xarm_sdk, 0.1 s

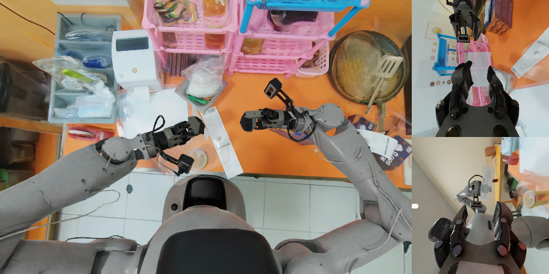R 406 -103 316, -1 100 1, -18 1 -98, 59. L 372 36 304, 38 -87 -30, -39 14 -91, 31. Camera 285 13 931, 10 0 -100, 4 -100 0
right.set_servo_cartesian([406.3, -102.9, 315.8, -89.4, 10.2, 0.5])
right.set_gripper_position(417)
left.set_servo_cartesian([372.5, 36.1, 303.8, -108.3, -17.0, -150.9])
left.set_gripper_position(219)

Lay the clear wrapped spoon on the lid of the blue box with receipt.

right.set_servo_cartesian([406.8, -102.8, 315.0, -89.5, 10.2, 0.4])
right.set_gripper_position(420)
left.set_servo_cartesian([366.4, 2.1, 308.7, -103.4, -15.2, -155.7])
left.set_gripper_position(176)
